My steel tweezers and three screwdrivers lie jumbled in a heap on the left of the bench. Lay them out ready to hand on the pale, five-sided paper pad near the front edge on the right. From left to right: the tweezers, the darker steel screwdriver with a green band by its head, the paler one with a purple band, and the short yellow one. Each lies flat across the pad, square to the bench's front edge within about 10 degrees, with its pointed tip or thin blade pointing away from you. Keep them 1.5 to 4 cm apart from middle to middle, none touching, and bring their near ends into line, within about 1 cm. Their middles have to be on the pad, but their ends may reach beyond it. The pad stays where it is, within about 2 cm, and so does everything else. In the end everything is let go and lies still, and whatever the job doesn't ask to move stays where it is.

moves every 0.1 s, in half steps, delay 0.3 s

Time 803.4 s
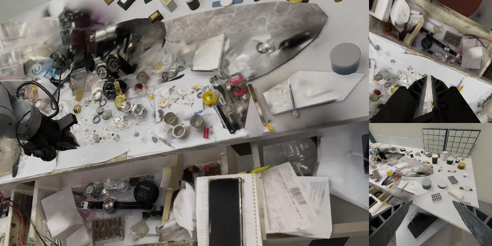C557 R544634320467561572591499542082e566551209 L363653325497600505410499457009e342543263

L643502503498514498492
L641502503498514500492
L641502505498516500492
L643500505498516500492
L641500505498514500492
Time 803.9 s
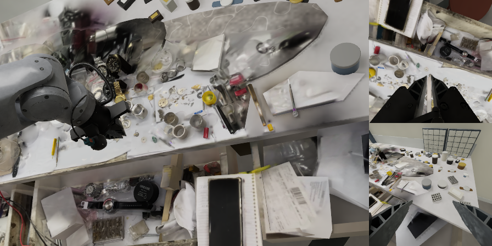C557 R544634320467561572591499542082e566551209 L397653326498600503406499467009e355544277

L643502505498514498492
L643502505500514498492
L645506504500514498492
L645508504498514498492e610544523
L639522503498512500492e613554513
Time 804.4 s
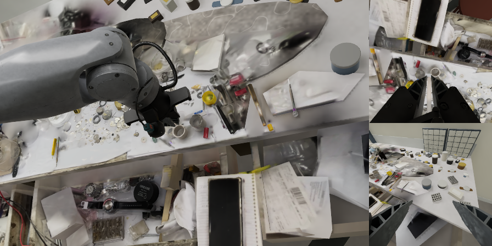C557 R544634320467561572591499542082e566551209 L432653327498600501402499478009e378548290

L639534501498512498492
L620546498498512498492
L599554499498510498492
L567554500498508500492
L547550497
